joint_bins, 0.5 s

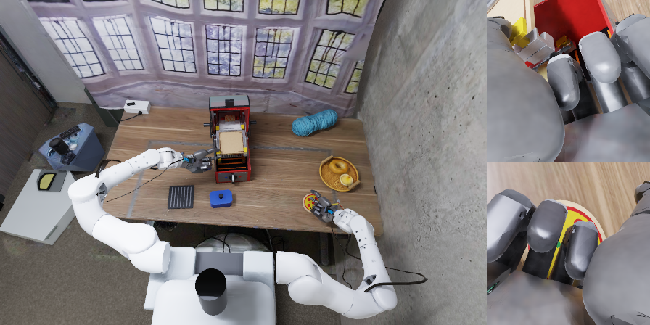R joints -92 -61 21 -101 109 -40 -21, 440 -391 58, 68 71 -17, 12 13 98, 53, tips -50 -133 238, -48 -199 239, -15 -137 142, 7 -135 145, 23 -142 130. L joints -24 68 101 -107 -134 24 22, 568 79 201, 29 -96 0, -1 0 -100, 49, tips -42 135 233, -40 195 234, -12 139 145, 10 140 147, 28 145 133. Camera -161 -49 1350, 52 0 -86, 4 -100 2

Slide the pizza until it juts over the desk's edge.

130 127 127 128 129 127 127 152 128 128 128 128 128 128 128 128 128 128 128 128 128 128 128 128 128 128 128 128 128 128 140 128 128 128 128 128 128 128 128 128 128 128 128 128 128 128
